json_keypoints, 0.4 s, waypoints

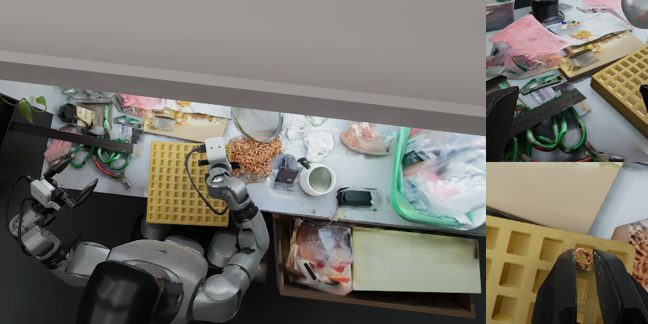R 321 -26 48, 55 26 -79, 43 -90 0, 13. L 163 276 174, 88 -38 -27, -39 -92 4, 82. Camera 248 -124 1011, 6 2 -100, 29 -96 0
{"right": {"points": [254.5, -57.4, 143.2, 313.8, -11.8, 48.0, 327.7, -41.2, 48.1]}, "left": {"points": [57.4, 321.4, 206.6, 143.6, 228.6, 175.7, 183.0, 322.4, 171.6]}}

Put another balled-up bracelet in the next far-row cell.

{"right": {"points": [254.8, -57.2, 142.6, 312.4, -7.6, 47.5, 330.0, -44.9, 47.7]}, "left": {"points": [57.4, 321.4, 206.6, 143.6, 228.5, 175.8, 183.0, 322.3, 171.7]}}
